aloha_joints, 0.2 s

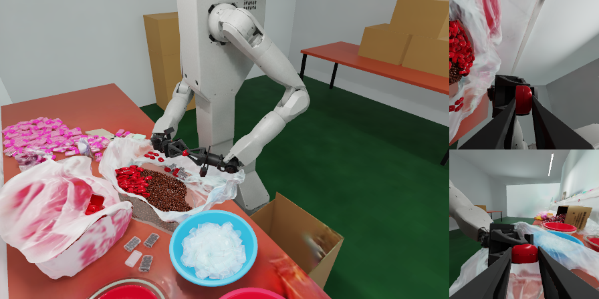R joints -4 -7 44 75 -18 23 68, 311 234 246, -28 94 20, 96 27 4, 39. L joints -40 25 0 -96 98 36 53, 299 251 241, 76 -58 28, -12 30 95, 23. Torso joints -100. Base. Camera 723 1207 967, -45 -69 -56, -84 55 0
[-0.700, 0.437, -0.001, -1.681, 1.710, 0.625, 0.926, 0.25, -0.073, -0.129, 0.776, 1.315, -0.322, 0.408, 1.180, 0.43, -0.100, 0.000, 0.000, 0.000]

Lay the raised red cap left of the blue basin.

[-0.700, 0.437, -0.001, -1.681, 1.710, 0.625, 0.924, 0.15, -0.073, -0.129, 0.776, 1.315, -0.323, 0.408, 1.182, 0.63, -0.100, 0.000, 0.000, 0.001]
